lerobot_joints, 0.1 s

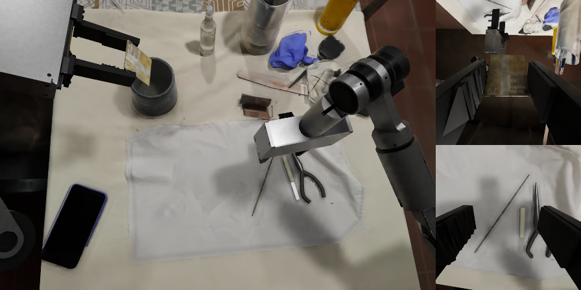R joints 155 -92 -91 -60 21 114 23, 452 -137 71, 3 6 -100, 16 -99 -5, 70. L joints 2 97 -145 -58 -30 121 -119, 529 129 316, -10 -91 -41, 99 -9 -6, 44. Camera 265 49 770, 28 -8 -96, -7 -100 6
{"right_j1.pos": 155.0, "right_j2.pos": -91.6, "right_j3.pos": -91.3, "right_j4.pos": -59.7, "right_j5.pos": 20.5, "right_j6.pos": 113.8, "right_j7.pos": 23.0, "right_grip.pos": 97, "left_j1.pos": 2.4, "left_j2.pos": 97.3, "left_j3.pos": -145.3, "left_j4.pos": -58.2, "left_j5.pos": -29.8, "left_j6.pos": 121.0, "left_j7.pos": -119.1, "left_grip.pos": 62}

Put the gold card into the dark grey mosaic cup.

{"right_j1.pos": 154.5, "right_j2.pos": -90.2, "right_j3.pos": -93.5, "right_j4.pos": -59.2, "right_j5.pos": 20.6, "right_j6.pos": 115.7, "right_j7.pos": 21.7, "right_grip.pos": 97, "left_j1.pos": 2.4, "left_j2.pos": 97.3, "left_j3.pos": -145.3, "left_j4.pos": -58.2, "left_j5.pos": -29.8, "left_j6.pos": 121.0, "left_j7.pos": -119.1, "left_grip.pos": 60}
